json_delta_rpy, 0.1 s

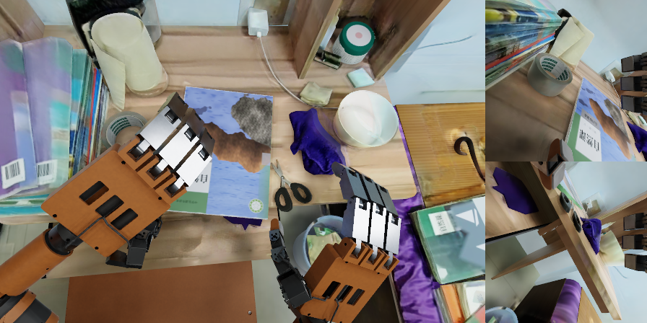R 349 -344 29, 64 28 -71, -32 94 8, 114, tips -129 -30 147, -226 -162 111, -203 -195 108, -176 -221 95. L 444 -66 65, 48 15 -87, 88 -13 46, 115, tips -133 40 142, -206 170 113, -183 202 110, -153 225 99. Camera 276 -167 601, 33 -11 -94, -8 -99 9

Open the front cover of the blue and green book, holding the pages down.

{"right": {"position": {"x": 0.3, "y": 0.1, "z": -0.9}}, "left": {"position": {"x": 0.6, "y": 0.8, "z": -0.9}, "rotation": {"roll": 0.1, "pitch": -0.2, "yaw": 0.1}, "grip": 0.94}}
